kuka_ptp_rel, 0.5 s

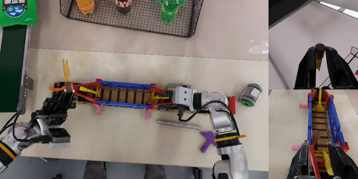R joints -40 -56 27 17 35 1 76, 305 -108 111, 7 87 -48, 100 -5 6, 25. L joints -50 93 -61 -23 2 -36 65, 260 120 351, 41 -55 73, 14 -75 -65, 13. Camera 139 -29 850, 26 1 -97, 3 -100 0

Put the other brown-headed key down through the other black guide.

R: GRIP(25.5)
L: PTP_REL {A1 -2.63, A2 -8.20, A3 -4.38, A4 -9.29, A5 -27.11, A6 10.39, A7 4.58}
L: GRIP(0.0)
